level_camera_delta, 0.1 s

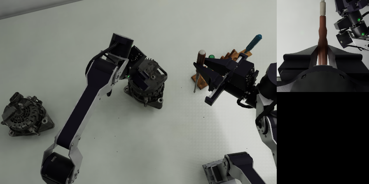R 161 576 290, -76 17 63, -64 -1 -77, 17. L 6 746 348, 43 82 38, -67 0 75, 51. Camera 967, 0 94 34, 100 0 0

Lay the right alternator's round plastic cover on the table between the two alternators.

R500500500500500500483 L464485489501493499460
